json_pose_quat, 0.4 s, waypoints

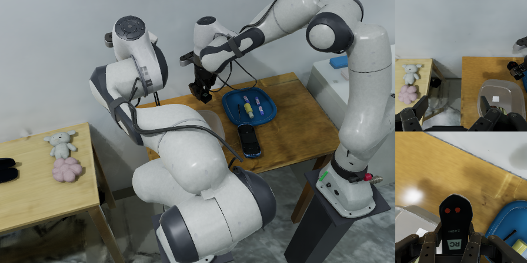R 500 74 130, -2 2 -100, 42 -91 -2, 44. L 354 361 413, 50 0 -87, 2 -100 1, 87. Camera -513 416 1164, 61 -19 -77, -30 -95 0
{"right": {"position": [0.500, 0.074, 0.130], "rotation": [0.011, -0.977, -0.214, 0.007], "gripper": 0.044}, "left": {"position": [0.354, 0.361, 0.413], "rotation": [0.003, 0.966, 0.009, 0.259], "gripper": 0.087}}

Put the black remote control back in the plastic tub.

{"right": {"position": [0.401, 0.141, 0.131], "rotation": [0.001, -0.878, -0.478, 0.002], "gripper": 0.005}}
